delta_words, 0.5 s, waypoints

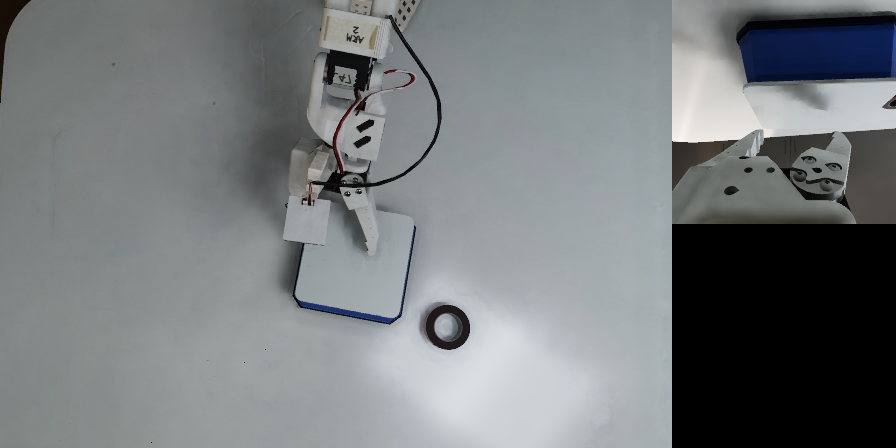R -17 499 68, -17 64 -75, 97 -1 -23, 50. Camera 568, -2 99 16, 100 2 0

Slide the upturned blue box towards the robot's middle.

R left 11 near 65 tipaway 3 cw 1 tipright 2 close 1
